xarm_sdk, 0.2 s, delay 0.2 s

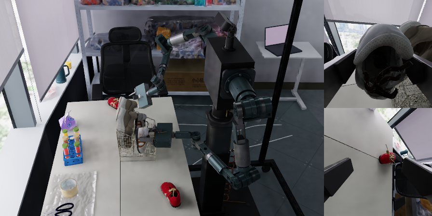R 498 -396 152, 67 -41 -61, 12 -76 64, 80. L 454 116 271, 98 -21 -7, -21 -98 4, 65. Camera 500 1497 1386, -9 -82 -56, -99 11 0
right.set_servo_cartesian([497.8, -396.4, 152.5, 133.7, -27.6, 34.7])
right.set_gripper_position(850)
left.set_servo_cartesian([453.8, 116.5, 270.9, 147.7, -85.3, 20.3])
left.set_gripper_position(692)

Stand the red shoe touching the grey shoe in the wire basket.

right.set_servo_cartesian([532.8, -440.0, 128.4, 142.4, -47.1, 4.6])
left.set_servo_cartesian([413.2, 68.8, 299.3, -14.6, -81.3, 169.8])
left.set_gripper_position(262)
